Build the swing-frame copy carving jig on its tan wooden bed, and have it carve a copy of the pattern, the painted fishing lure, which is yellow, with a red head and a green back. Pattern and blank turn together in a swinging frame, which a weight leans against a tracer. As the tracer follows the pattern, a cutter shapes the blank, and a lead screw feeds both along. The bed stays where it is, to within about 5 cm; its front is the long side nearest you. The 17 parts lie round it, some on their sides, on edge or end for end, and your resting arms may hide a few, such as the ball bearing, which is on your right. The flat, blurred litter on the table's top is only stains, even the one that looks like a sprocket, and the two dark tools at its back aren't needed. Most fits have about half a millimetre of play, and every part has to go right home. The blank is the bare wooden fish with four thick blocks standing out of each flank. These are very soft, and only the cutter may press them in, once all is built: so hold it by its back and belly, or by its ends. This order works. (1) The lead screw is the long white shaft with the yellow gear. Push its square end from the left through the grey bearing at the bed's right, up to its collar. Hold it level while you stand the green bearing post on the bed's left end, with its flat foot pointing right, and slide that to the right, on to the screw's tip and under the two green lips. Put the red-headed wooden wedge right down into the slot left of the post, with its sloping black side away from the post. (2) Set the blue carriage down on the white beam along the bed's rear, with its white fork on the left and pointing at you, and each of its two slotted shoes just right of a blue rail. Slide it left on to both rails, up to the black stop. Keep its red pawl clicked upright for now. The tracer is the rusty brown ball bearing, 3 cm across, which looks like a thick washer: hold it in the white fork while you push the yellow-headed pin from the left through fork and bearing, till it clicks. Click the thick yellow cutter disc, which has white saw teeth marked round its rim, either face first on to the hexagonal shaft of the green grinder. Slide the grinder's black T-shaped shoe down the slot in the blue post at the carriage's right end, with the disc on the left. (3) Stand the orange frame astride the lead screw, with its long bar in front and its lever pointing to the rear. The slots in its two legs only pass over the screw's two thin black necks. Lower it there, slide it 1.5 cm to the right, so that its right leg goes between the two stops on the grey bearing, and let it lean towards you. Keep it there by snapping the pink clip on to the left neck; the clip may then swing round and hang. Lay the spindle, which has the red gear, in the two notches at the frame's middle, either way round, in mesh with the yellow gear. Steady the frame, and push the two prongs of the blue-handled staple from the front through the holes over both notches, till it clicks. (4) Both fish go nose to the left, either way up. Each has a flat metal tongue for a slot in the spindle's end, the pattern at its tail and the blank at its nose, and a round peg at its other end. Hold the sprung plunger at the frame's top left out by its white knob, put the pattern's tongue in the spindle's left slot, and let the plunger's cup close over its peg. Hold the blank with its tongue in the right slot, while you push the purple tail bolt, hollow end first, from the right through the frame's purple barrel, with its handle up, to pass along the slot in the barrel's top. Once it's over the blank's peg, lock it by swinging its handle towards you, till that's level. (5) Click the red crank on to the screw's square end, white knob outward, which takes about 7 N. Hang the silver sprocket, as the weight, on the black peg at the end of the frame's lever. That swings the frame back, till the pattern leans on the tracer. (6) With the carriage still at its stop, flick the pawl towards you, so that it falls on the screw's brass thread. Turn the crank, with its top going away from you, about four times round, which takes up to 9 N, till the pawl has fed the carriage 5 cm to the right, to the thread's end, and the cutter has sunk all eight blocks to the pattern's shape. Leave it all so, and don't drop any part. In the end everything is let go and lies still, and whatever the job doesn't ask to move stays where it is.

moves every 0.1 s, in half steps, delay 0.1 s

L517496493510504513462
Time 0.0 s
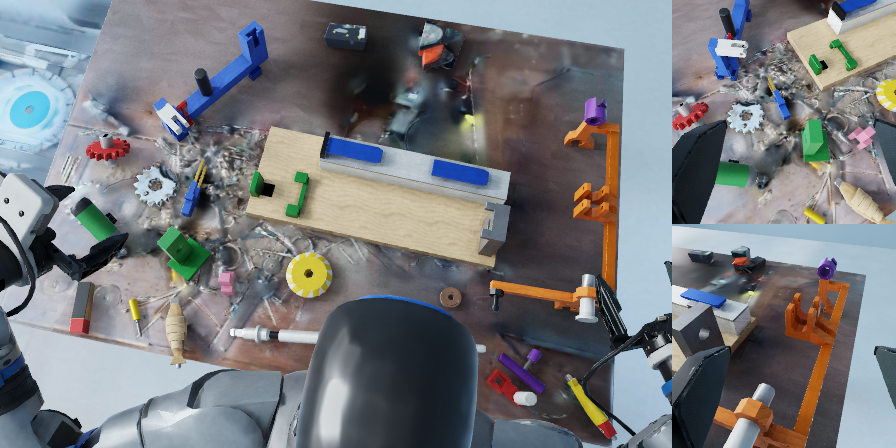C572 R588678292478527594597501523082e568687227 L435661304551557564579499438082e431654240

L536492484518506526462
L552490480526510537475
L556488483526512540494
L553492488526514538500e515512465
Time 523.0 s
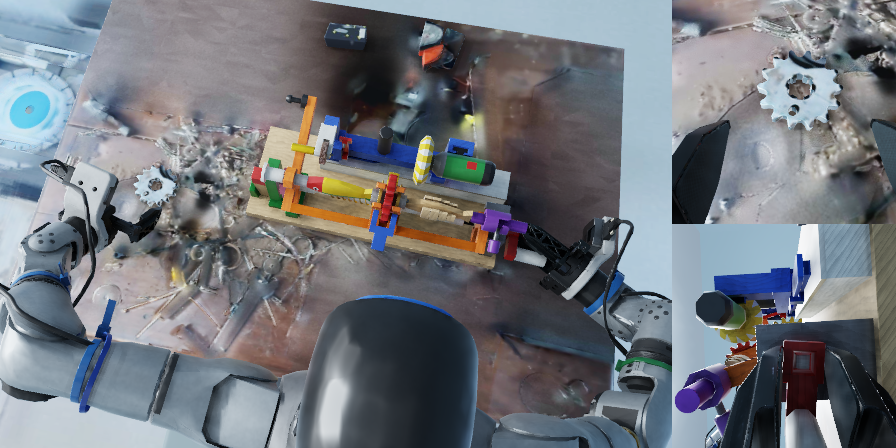C572 R560698312425502566500600496022e582677250 L430704324532566568591498459078e433644265

R480488501505492505490
R480488503505494503490
R480488503505494503490
R478486501503492506490
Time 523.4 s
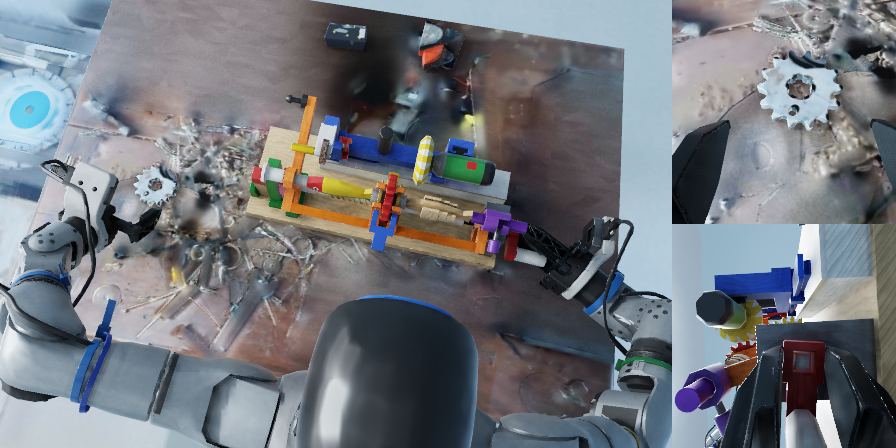C572 R560698312424502566500600497022e582677250 L430704324532566568591498459078e433644265

R474486500503492506490
R474486500503492506490
R474486500503490506490
R482486499503492506490
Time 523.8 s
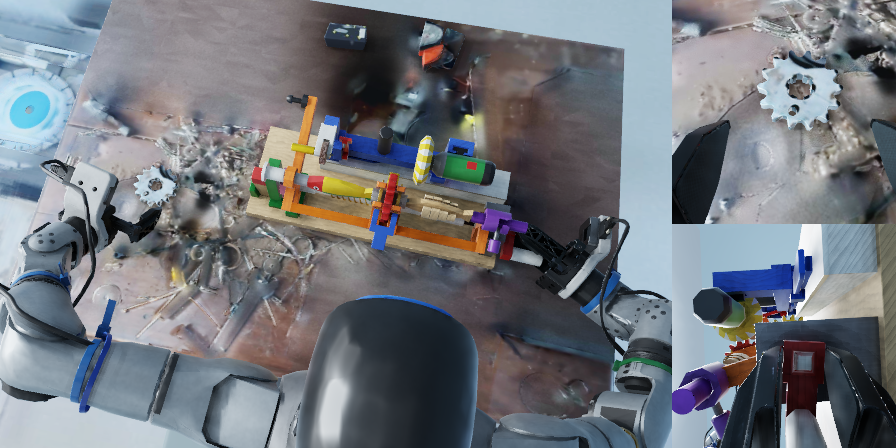C572 R559698312424502565500600497022e581677250 L430704324532566568591498459078e433644265

R484488498503492506490
R484488498503492506490
R484488498503492506490
R484488498503494506490
R484488498503494506490
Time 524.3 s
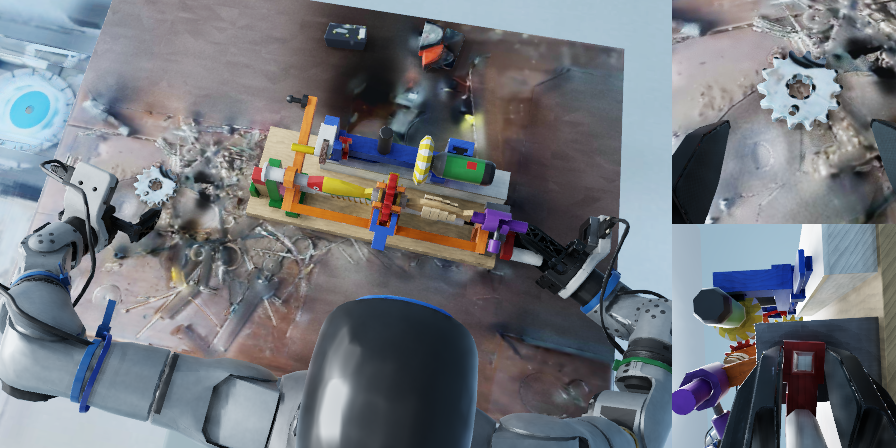C572 R559698312424502565500600497022e581677250 L430704324532566568591498459078e433644265

R484486500503494506490
R484486498503492506490
R484486498503492506490
R484488498503492506490
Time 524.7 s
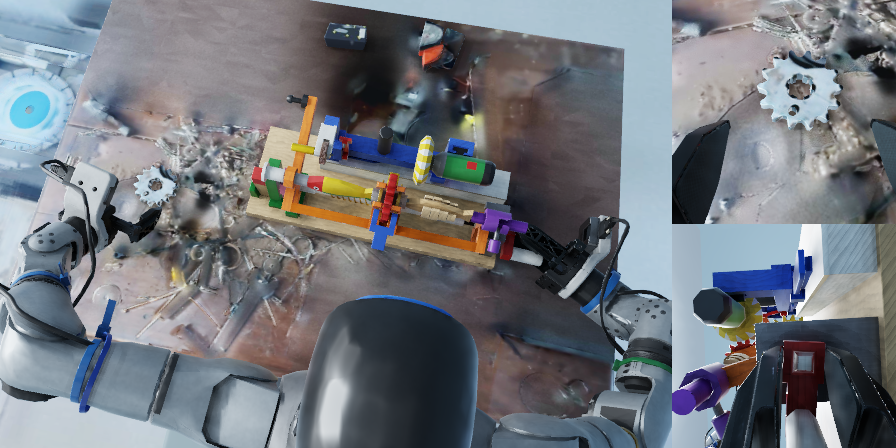C572 R559698312424502565500600497022e581677250 L430704324532566568591498459078e433644265

R484488498503492506490
R484488498503494506490
R484488498503494504490
R484486500503494506490
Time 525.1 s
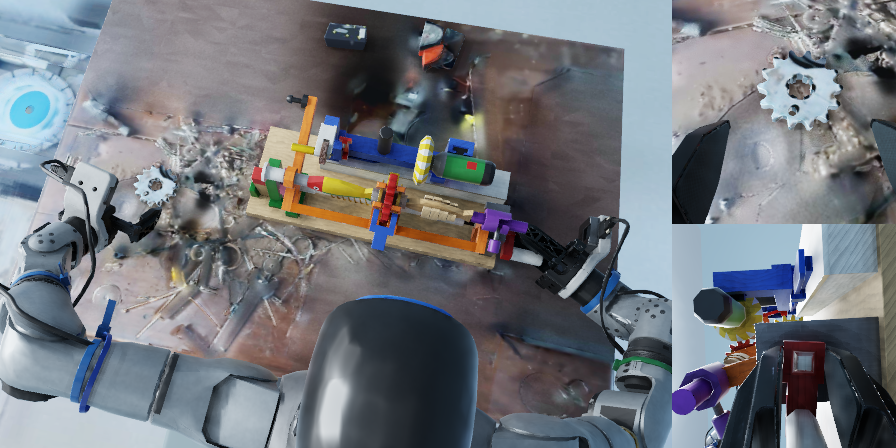C572 R559698312424502565500600497022e581677250 L430704324532566568591498459078e433644265

R484486498503492506490
R484488498503492506490
R484488498503492506490
R484488498503492506490
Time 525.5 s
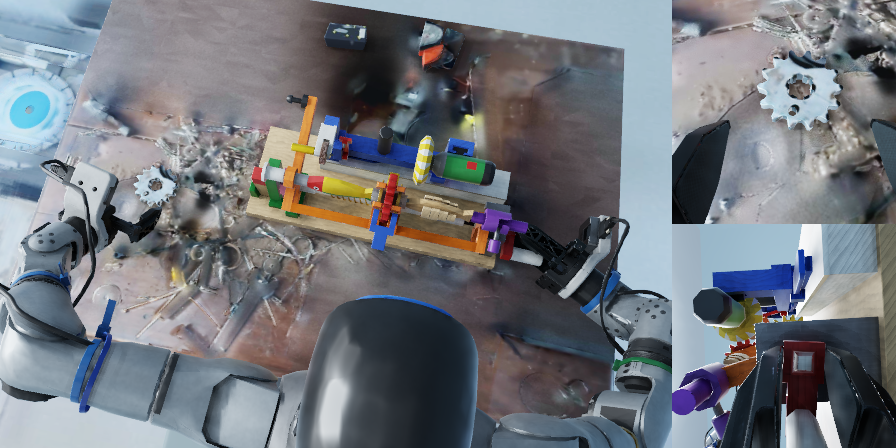C572 R559698312424502565500600497022e581677250 L430704324532566568591498459078e433644265

R484488498503494506490
R488490502502496502490 L508510513502500500500
R494492503502498500490 L514520524
R494492503502498502518 L520526535504502499500
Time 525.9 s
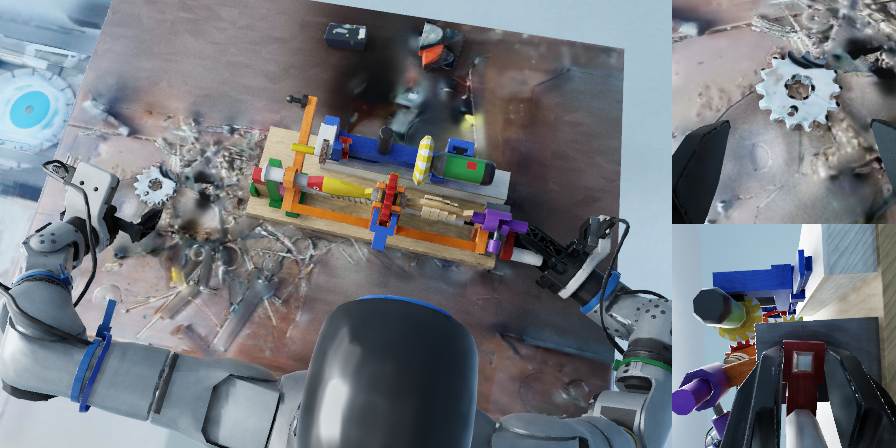C572 R559698312424502565500600497022e581677250 L430705325532565568591498459078e433645265

R492492501502496502518 L518526536
R492492501502496502513 L513520530
R494492501 L508516525
R503494495 L505510519
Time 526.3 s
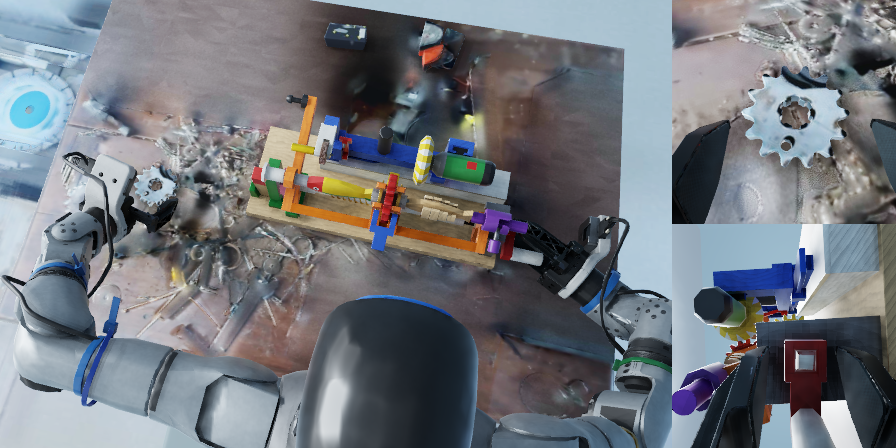C572 R558698312424502565499600497038e582677250 L433710330533565569591498458078e433651268

R512494488 L506508515
R527496476 L503500510
R534496469 L503498508
R539500462 L503496508504502499469
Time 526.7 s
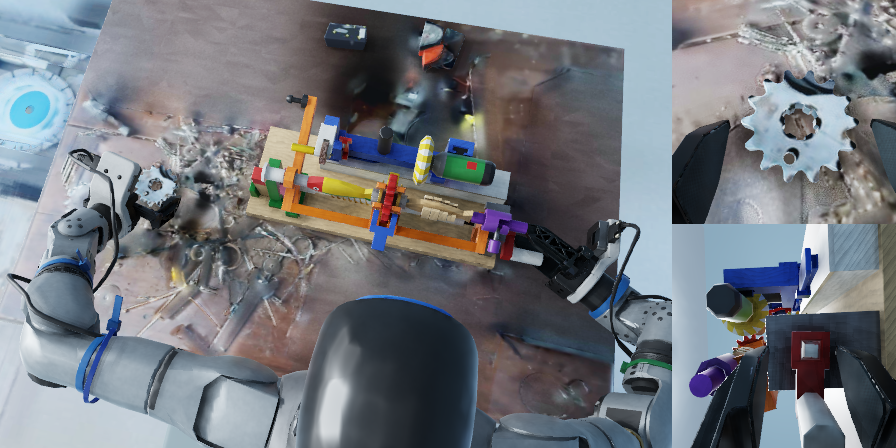C572 R562696309424500564499600498038e583675249 L434711331533565568591498458078e433653268

R535500464 L503496508504502499469
R526500472 L505496507504502499481
R523500478 L505496505502502500485
R519498481 L505496505502500500485
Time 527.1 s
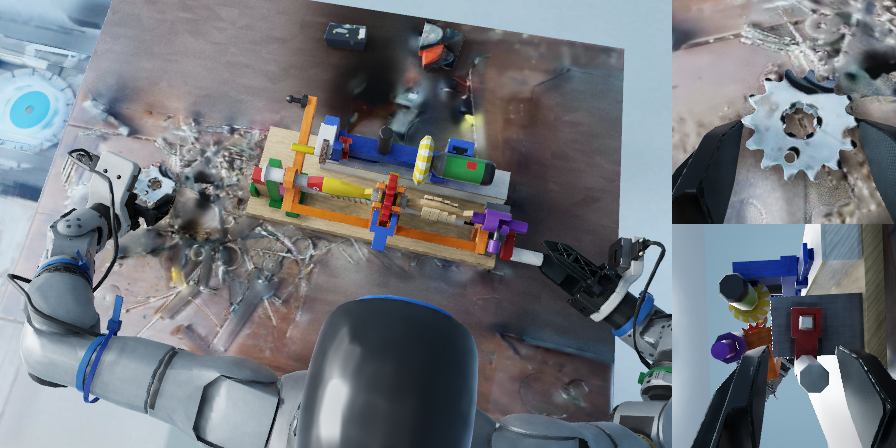C572 R568696304423500564498600498038e585672247 L433711331532565569591499458064e433653269

R520498483 L505496505502500500485
R514496486 L507496505
R510500488 L507496505
R509498493 L505496505
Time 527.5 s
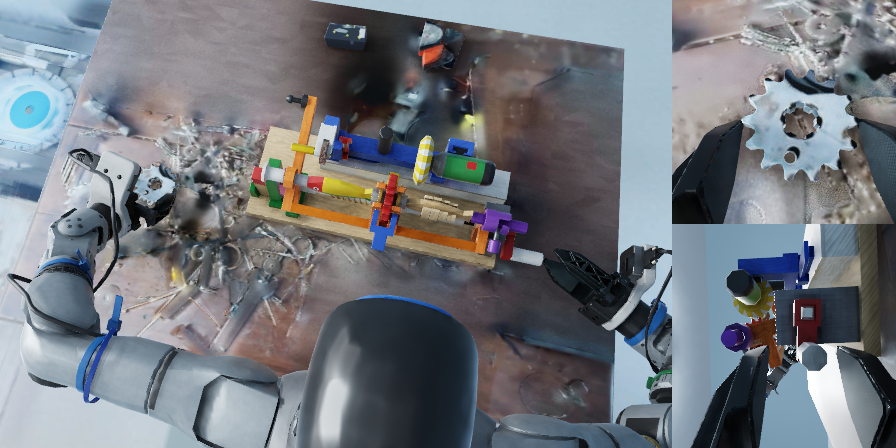C572 R571695301423500564498600498038e586670247 L434711331532565569591499458064e433653269

R509496493 L505496505
R509494493 L505496505
R507490493 L505496505
R505494493 L505496505
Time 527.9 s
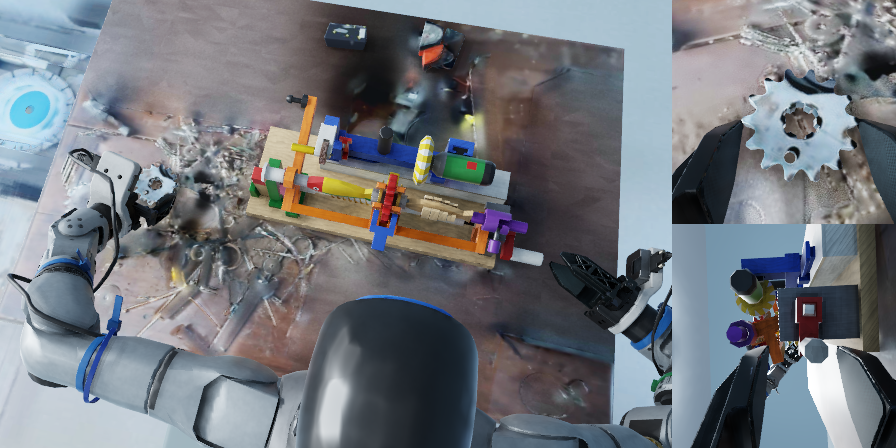C572 R572695300423500564499600498038e587670246 L434711331532565569591499458064e433653269

R503494495 L505496505
R502496498 L505496503
L505496503
L505498503
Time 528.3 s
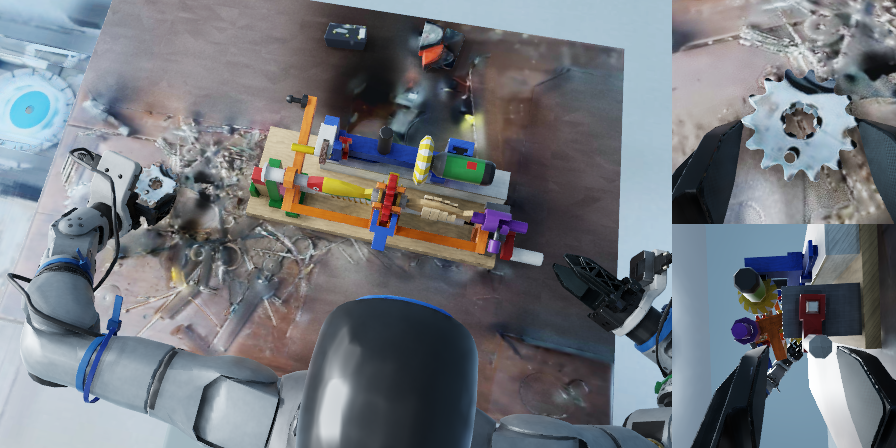C572 R573694299423500564498600498038e587669246 L434711332532565569591499458064e433653269

L503498504
L500498502
L503498504
L501496504
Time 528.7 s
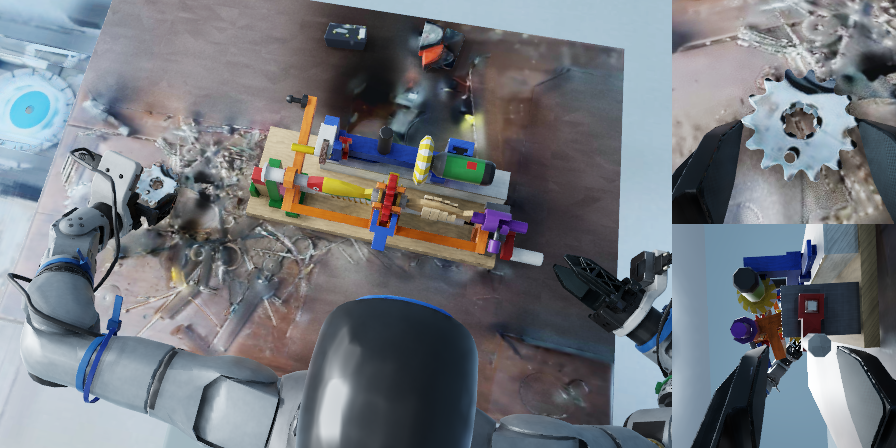C572 R573694299423501564499600497038e587669246 L434711332532565568591499458064e433653269

L501496504
L500498502
L501496504
L501496504
hold
L500498502
L500498502
L500496502
L500498502
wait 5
L500492502
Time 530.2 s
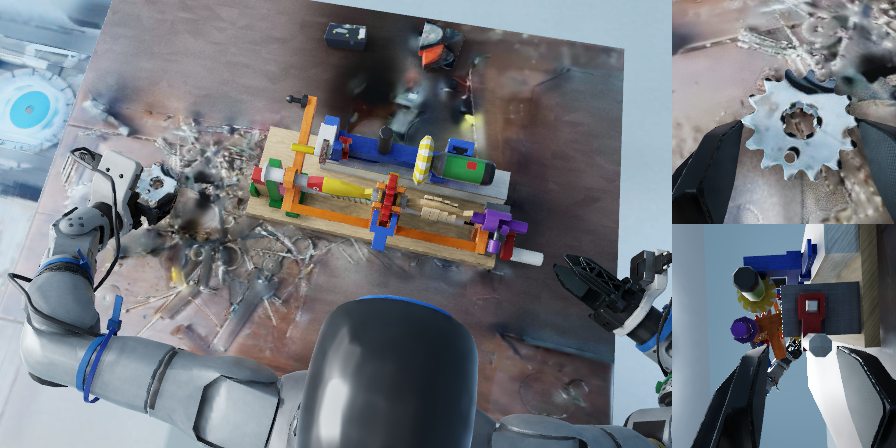C572 R573694299423501564499600497038e587669246 L434711332533565569591499458064e433653269

L500484502
L500476500
L500468500
L502476500
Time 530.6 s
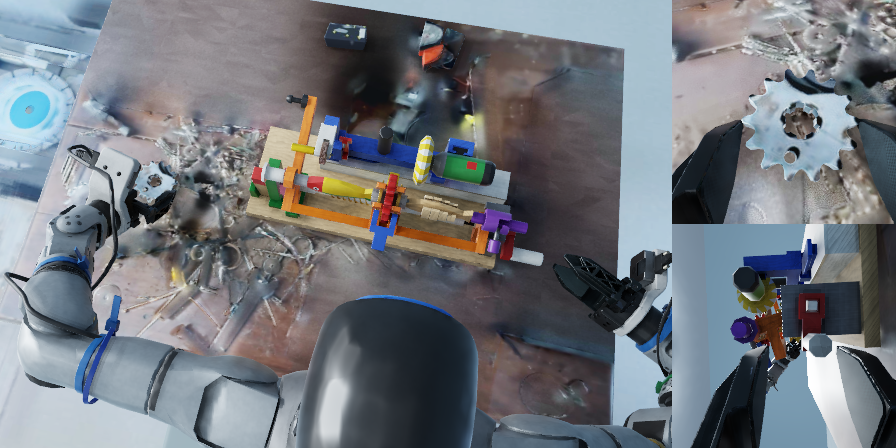C572 R573694299423501563499600497038e587669246 L434709332532565569591500458064e433651268

L504488501
L504496501
L500496502
hold
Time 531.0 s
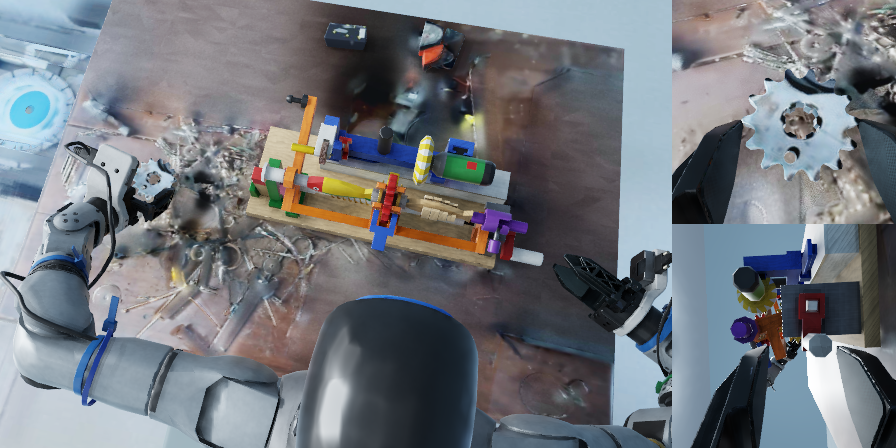C572 R573694299423501563499600497038e587669246 L434707332532565569591500458064e433649268

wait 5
R500496500506500487500 L513480520501502492490
R502490500512500476500 L526462540502504484490
R502484502516500475500 L524462541500502484490
R503482504520500473500 L528470536495504483490
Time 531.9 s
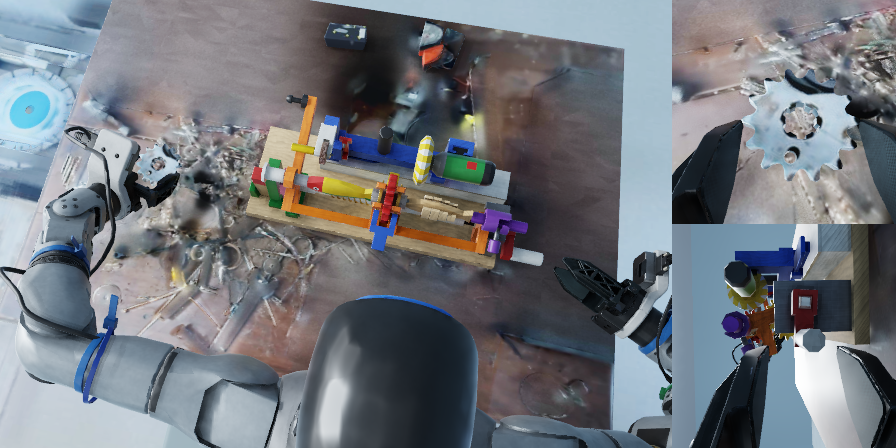C572 R573694298422506563508600499038e588668243 L437702337537561570590495456064e434650269

R502486502520500471500 L536470539493504481490
R502486502518500475500 L534476535495504483490
R501486504520498473500 L533478531491504481490
R500488502521498466500 L539478530486504478490
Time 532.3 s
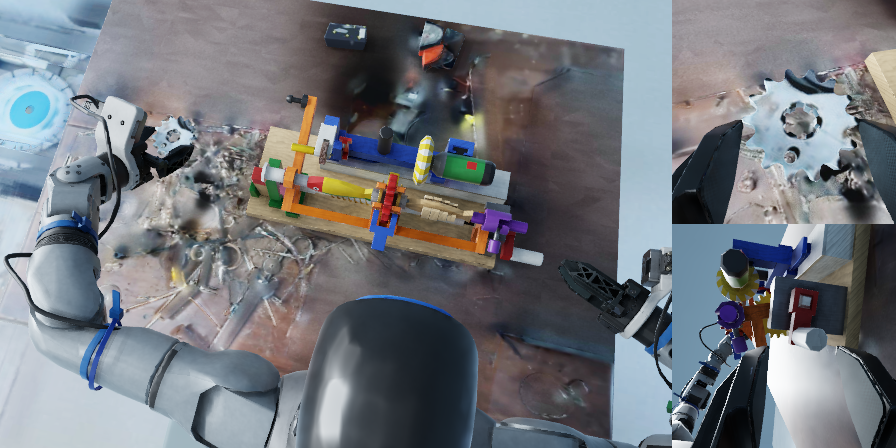C572 R573693298423514563524597508038e588666239 L443696344546558567588484454064e436652274

R500490498524496460500 L549474531486504472490
R500488500526494460500 L542478522482500472490
R498488502528492459500 L539484514480498473490
R500492502528492457500 L538484510480496473490
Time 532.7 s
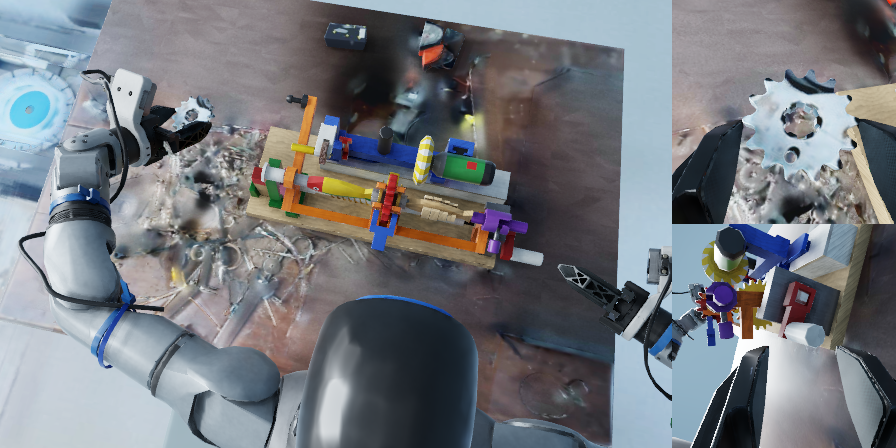C572 R573693297425523562543588520038e589665234 L451691349556555563583467455064e439653280

R498492502530490459500 L533488505480494473490
R498492502530490459500 L535488501481494470490
R498492502530488459500 L536484500483492470490
R500494502530488461500 L536482499483492470490
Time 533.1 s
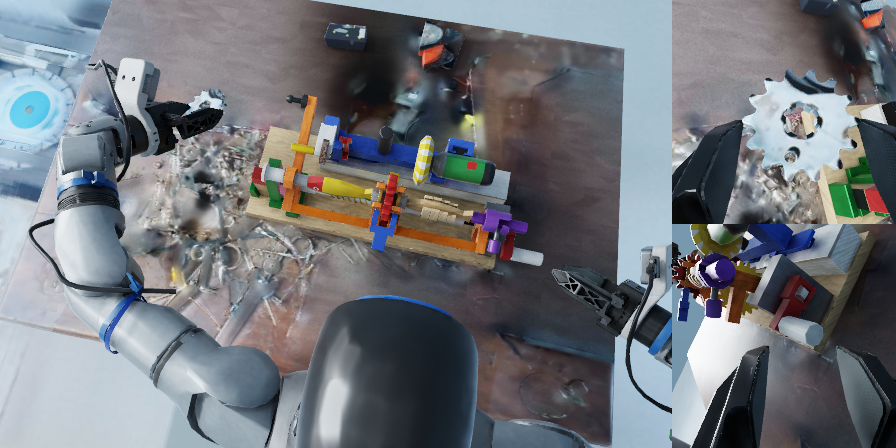C572 R572692296427531561560572536038e589664230 L455688351561553560579450464064e442653284

R501494504530486461500 L534482499483492470490
R500494502530486461500 L534482497485492470490
R498494502531486463500 L532484497485490470490
R498494502531486463500 L534484495485490470490
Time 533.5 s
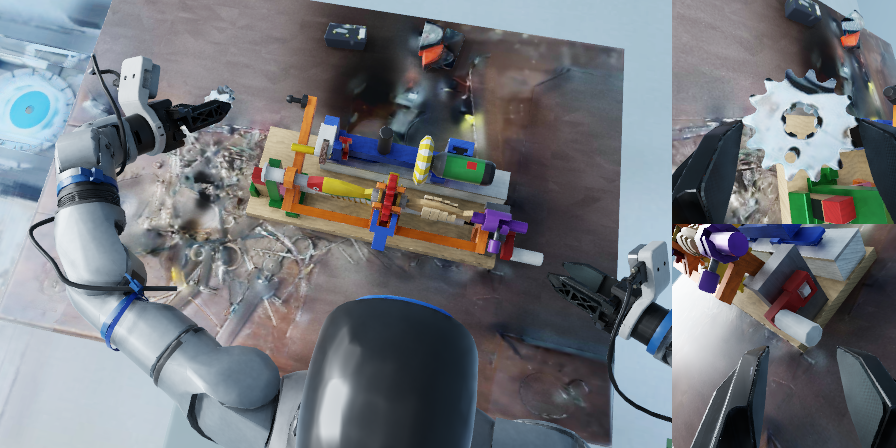C572 R571692296429538559570550551038e588663228 L459686350564549560572435475064e442653284

R501494504533486463500 L531484493485490470490
R500496502533488463500 L529484493487490470490
R501496504533488463500 L529482493489490467490
R500494502530488461500 L530480495491490467490
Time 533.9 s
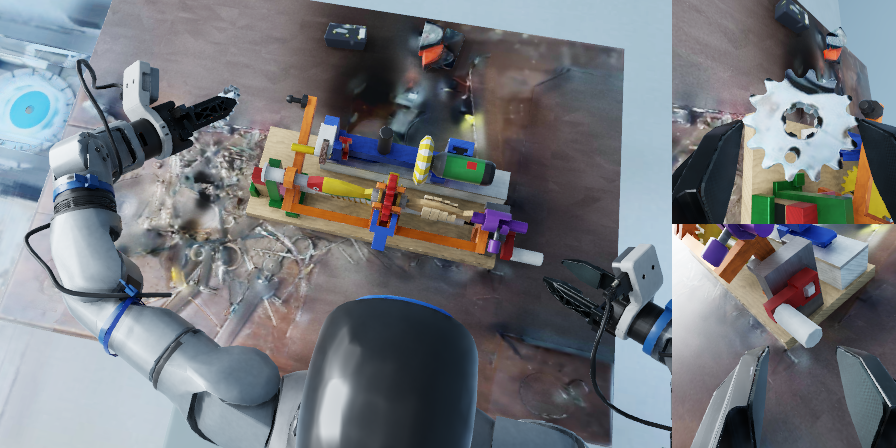C572 R570692296432543560572525564038e588663226 L462685349566544561563423488064e441654283

R502494502530488461500 L532478497493490467490
R502494500530488461500e489512483 L536470500497492464490
R502492502530488461500e489514483 L533466501499492464490
R502494500530488461500 L527464502501492465490
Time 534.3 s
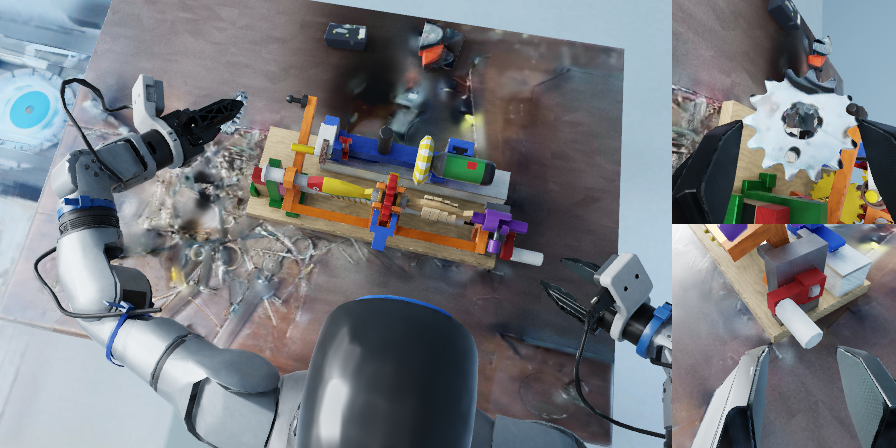C572 R570692296437548561569499572038e587663223 L465686348567538563549413500064e441662280

R502494498528488459500 L527470502501494465490
R502494498528488461500 L525474504503494467490
R502494498528488459500 L527484506503496467490
R502494498528488459500 L528492508503498467490
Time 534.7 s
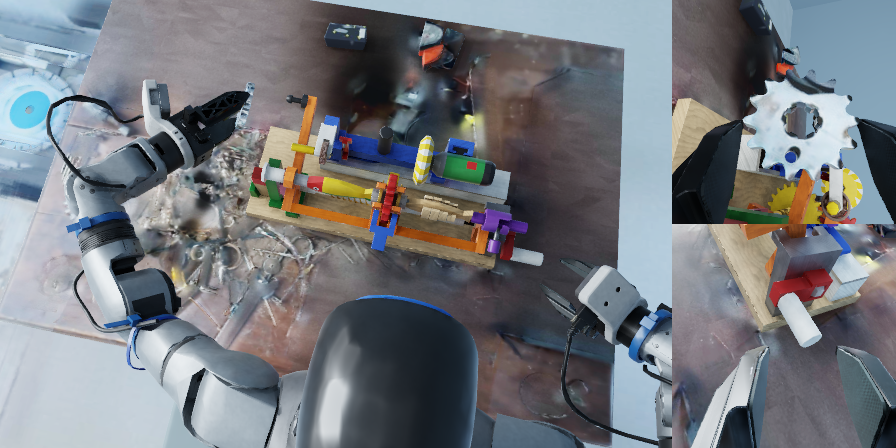C572 R569692295443552563559473576038e585664221 L469683349570525567530405505064e444671281

R500496498528488459500 L530496512505502467490
R500494498527488464500 L530502514503504469490e529514520
R502494500520492475500 L528504510503504479490e525510518
R502496500515494479500 L527506504504506485490
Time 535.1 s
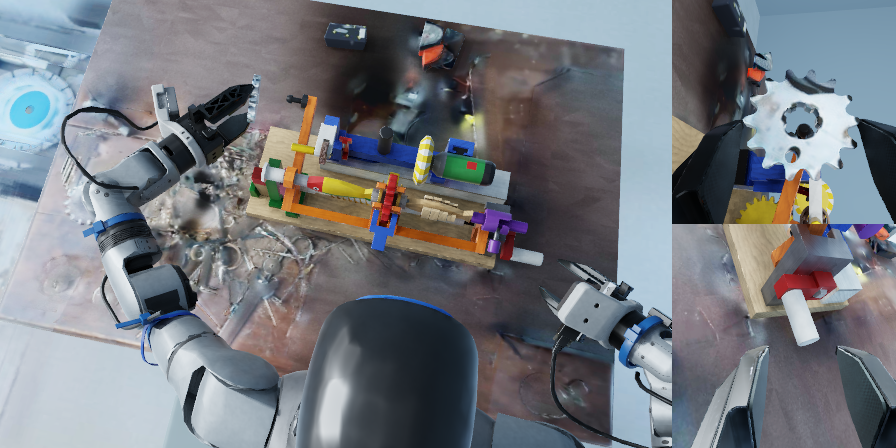C572 R569692294450555567544450575038e584664219 L472683351572511569511401504064e448674283

R502496500512496484500 L519502505506506489490
R502498498512496486500 L524504509504508489490
R504496499510498488500 L523508507503508491490
R504498499510498488500 L521508505503508493490
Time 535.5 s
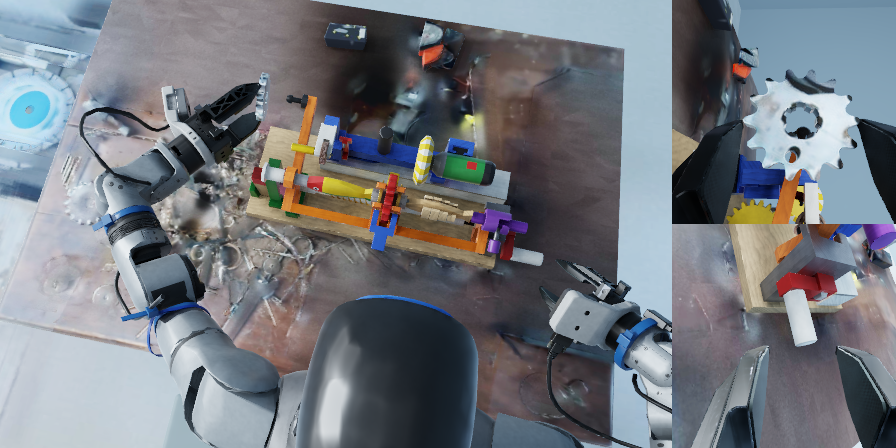C572 R569692294452556568536442573038e584664218 L474684352573503568503400502064e450673285

R504498499508500489500 L519506503503506493490
R502498500515494479500 L516504500502506498490
R500498500522492470500 L512500498
R498498500527488465500 L514494498504506501490
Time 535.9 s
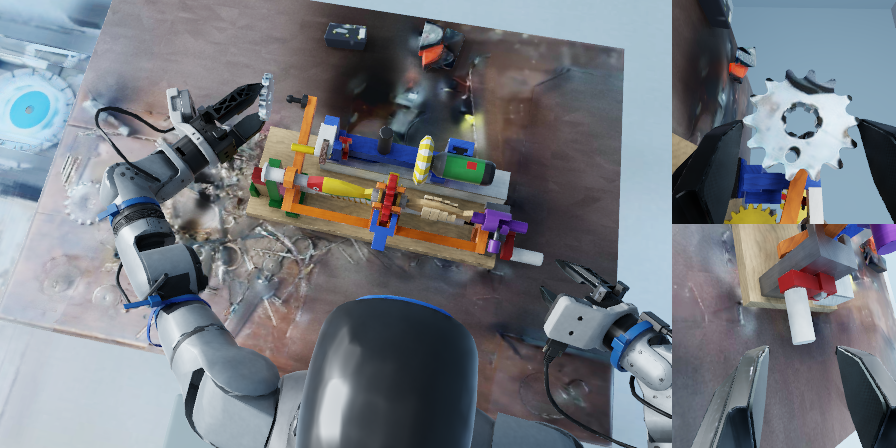C572 R569692295456556570528434570038e583665217 L475686353574501567499400502064e451671288

R498498502527488464500 L514494500504506501490
R500498502518492475500 L514492500504506501490
R502498500510496488500 L512494500
R504498497 L510494498
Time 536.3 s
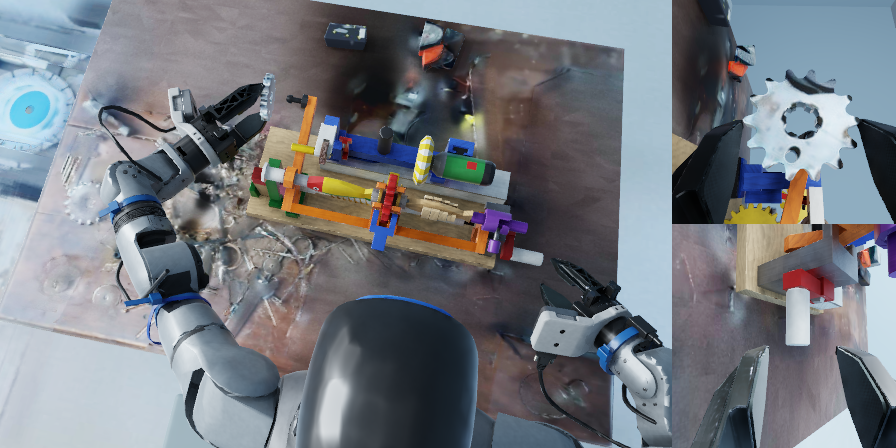C572 R568692295460555574510423563038e582666216 L475686353574500567499400502064e452670288

R504498497 L512494498
R506498499 L512494498
R506498499 L512492500
R506498499 L512490500
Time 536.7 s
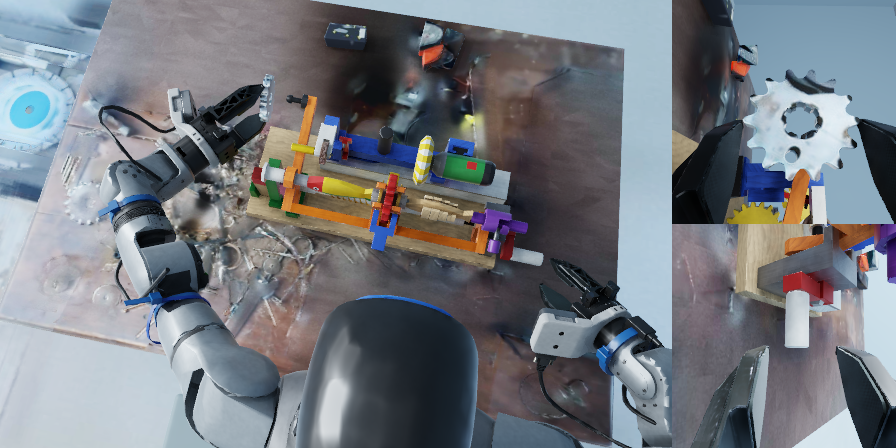C572 R568691295460554574509422562038e582666216 L475686353574501567499400502064e452670288

R506498499 L512492500
R506500499 L512494498
R506498499 L512494498
L512492498
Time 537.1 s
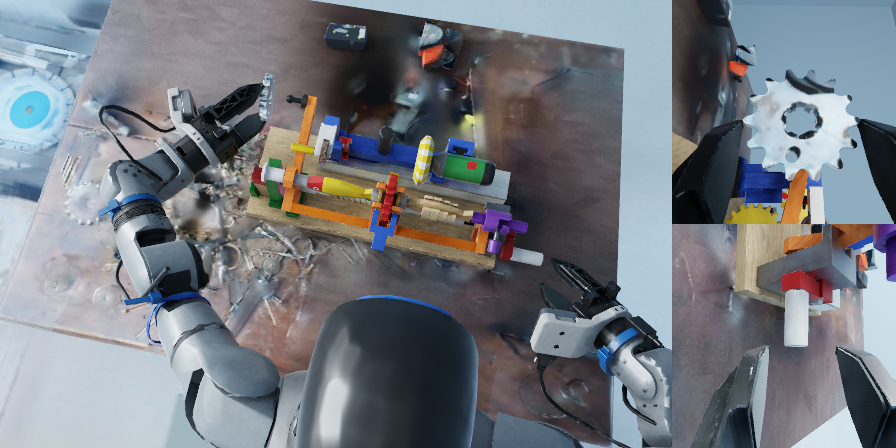C572 R568691295460554574509422562038e582666216 L475686353574501567499400502064e452670288

L512492498
L512490500
L512490500
L512492498
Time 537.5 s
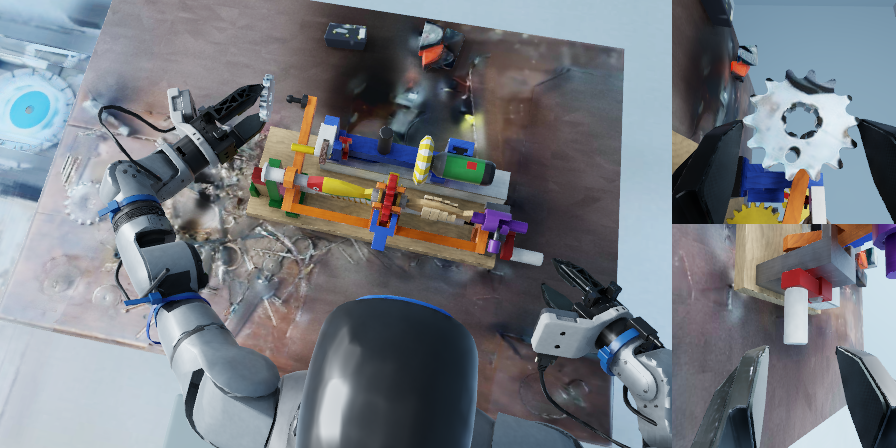C572 R568691295460554574509422562038e582666216 L475686353574501567499400502064e452670288

L514494498
L512492498
L512490500
L514490500
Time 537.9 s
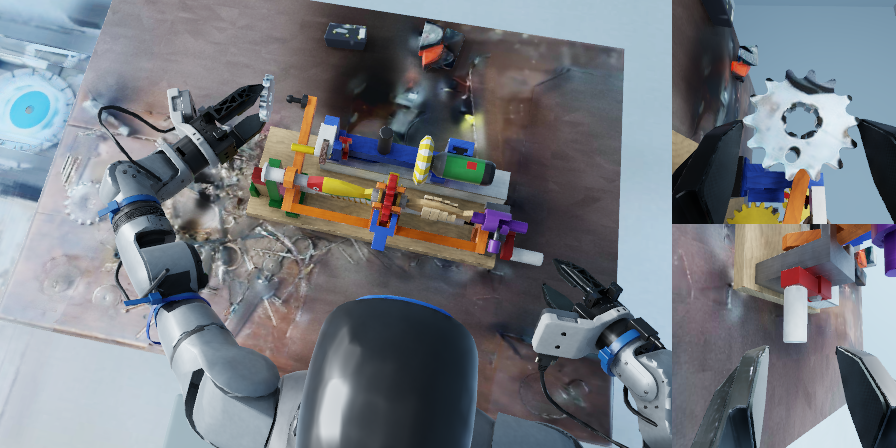C572 R568691295461554575510422561038e582666216 L475686353574501567500400502064e451670288

L514492498
L512494498
L514490500
L514490500
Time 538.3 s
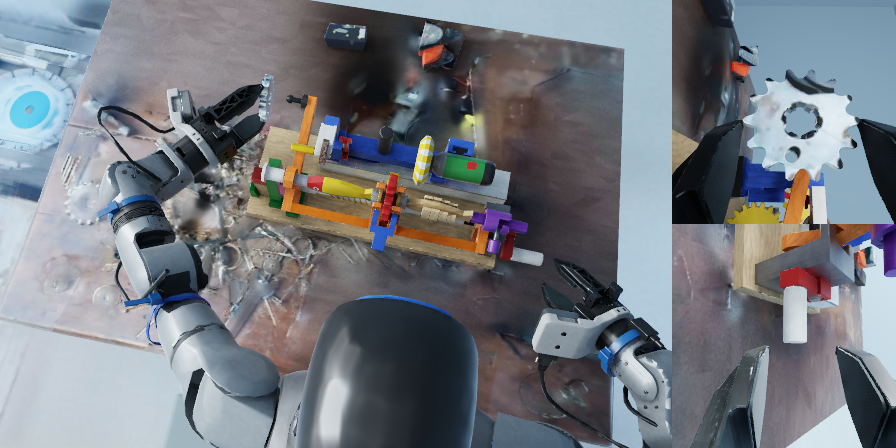C572 R568691295461553575510422561038e582666216 L475686353574501567499400502064e451670288

L514494498
L514494498
L514492500
L514490500
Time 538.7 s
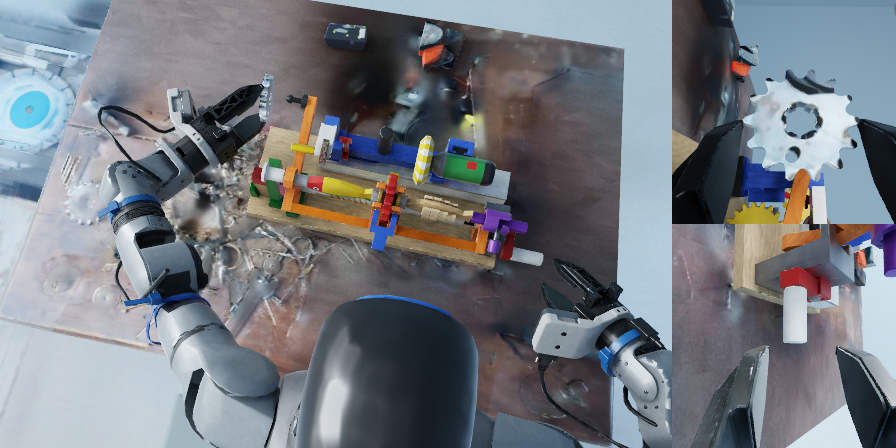C572 R568691295461553575510422561038e582666216 L475686353574502567500400503064e451670288

L514490500
L514494498
L514492498
L514492500
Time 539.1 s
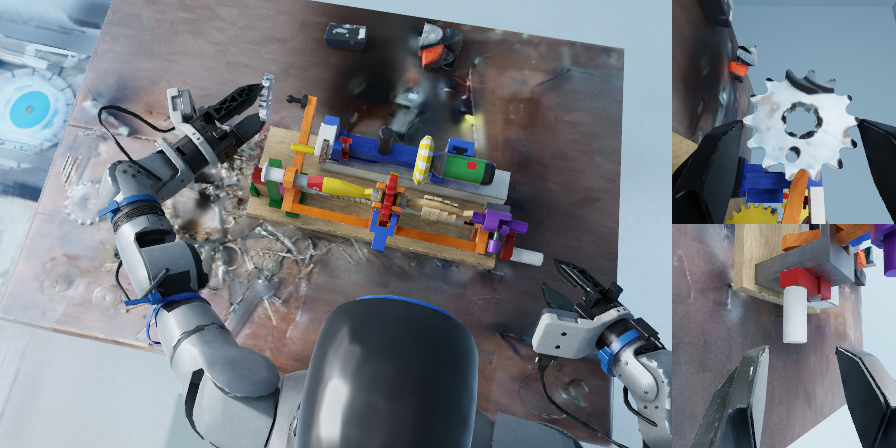C572 R568691295461553575510422561038e582666216 L475686353574501567500400502064e452670288

L514490500
L514492498
L514494498
L514492498
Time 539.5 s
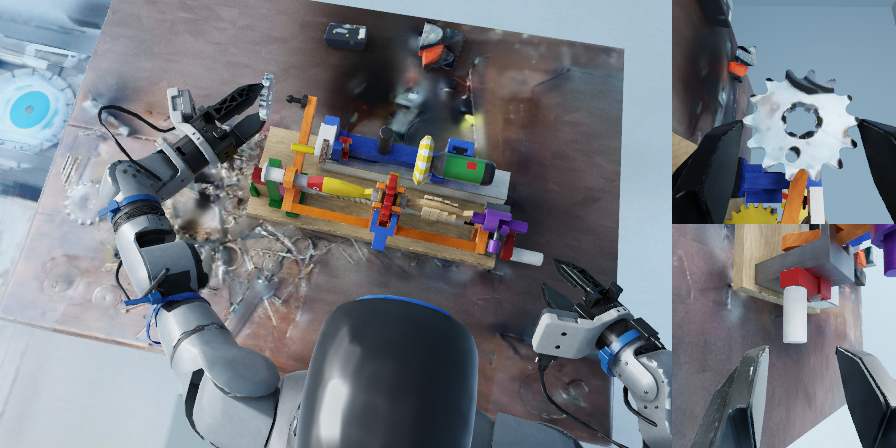C572 R568691295461553575510422561038e582666216 L475686353574501567499400502064e452670288

L514490500
L514492500
L514494498
L514496498
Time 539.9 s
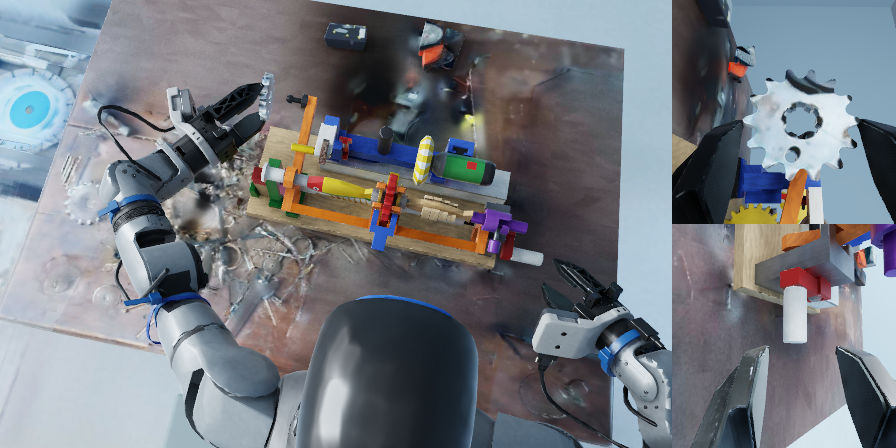C572 R568691295461553575510422561038e582666216 L475686353574501567499400502064e452670288

L514492498
L514492498
L514490500
L514490500504504499490
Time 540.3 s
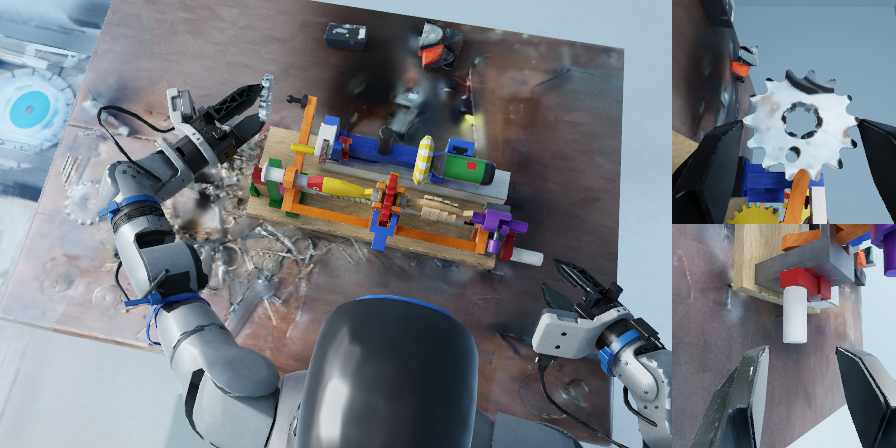C572 R568691295461553575510422561038e582666216 L475686353574501567500400502064e451670288

L514492498
L514490498504504499490
L516488500506506497490
L516488500504506497490
